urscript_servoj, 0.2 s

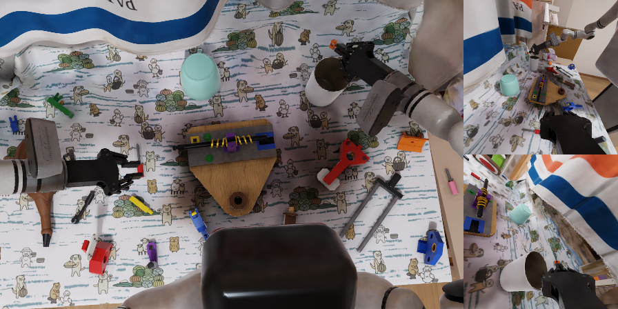R joints 11 85 -111 -80 -73 -21 61, 486 -227 145, 76 47 -44, 60 -26 75, 5. L joints -4 -76 95 78 67 83 264, 258 211 149, 10 -79 -61, -96 -23 13, 20. Camera 109 28 964, 20 -1 -98, -7 -100 0
servoj([0.1883, 1.4749, -1.9428, -1.4047, -1.2747, -0.3656, 1.0566]) # right
rq_move(235) # right
servoj([-0.0684, -1.3253, 1.6609, 1.3686, 1.1651, 1.4502, 4.6036]) # left
rq_move(177) # left

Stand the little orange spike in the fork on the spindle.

servoj([0.2949, 1.3362, -2.1118, -1.5341, -1.5758, -0.2693, 1.2918]) # right
rq_move(255) # right
rq_move(179) # left
